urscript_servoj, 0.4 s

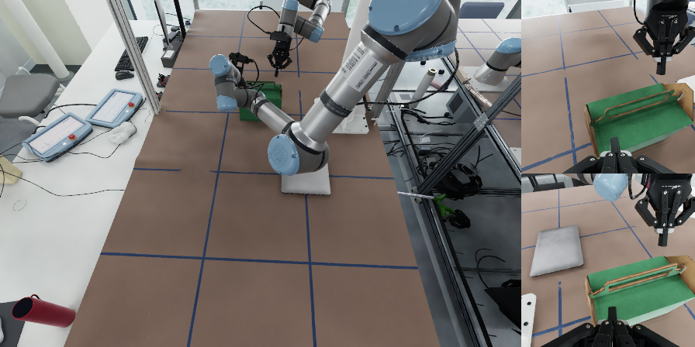R joints 25 -72 117 -53 104 12, 345 -64 211, 19 61 -77, 94 -33 -2, 0. L joints -47 -132 -78 -139 -147 23, 500 47 210, -20 -60 -78, -94 33 -2, 0. Camera 378 1109 1013, 2 -58 -82, -100 -4 -1
servoj([0.4355, -1.2489, 2.0484, -0.9263, 1.8068, 0.2103]) # right
rq_move(254) # right
servoj([-0.8215, -2.3023, -1.3698, -2.4339, -2.5707, 0.3985]) # left
rq_move(254) # left

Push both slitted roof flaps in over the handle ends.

servoj([0.3397, -1.2261, 2.1730, -1.1983, 1.6658, 0.2788]) # right
servoj([-0.8608, -2.3849, -1.3542, -2.1040, -2.6135, 0.7055]) # left
rq_move(255) # left
